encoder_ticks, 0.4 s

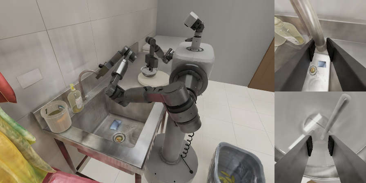R joints 154 -49 -115 -106 78 139 -3, 366 -441 406, 0 0 -100, 77 -64 0, 24. L joints -149 -111 159 -80 -5 110 -78, 642 45 548, 69 12 -71, 17 -99 -1, 24. Camera 9 804 1052, 31 -76 -56, -93 -38 0
3801,1493,741,847,2941,3632,2018,24,353,790,3861,1141,1995,3303,1161,24

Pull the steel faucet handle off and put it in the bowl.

3801,1493,742,847,2941,3631,2016,38,353,789,3861,1142,1995,3303,1161,63
